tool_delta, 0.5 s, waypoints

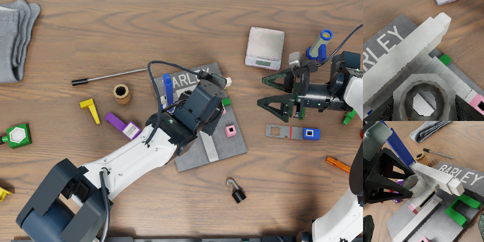R 197 767 339, -95 22 20, 29 48 83, 91. L 60 807 324, 30 75 59, 89 1 -46, 46. Camera 925, 0 95 33, 100 0 0

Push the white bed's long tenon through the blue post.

R500500500500500499501 L490488493498501500454
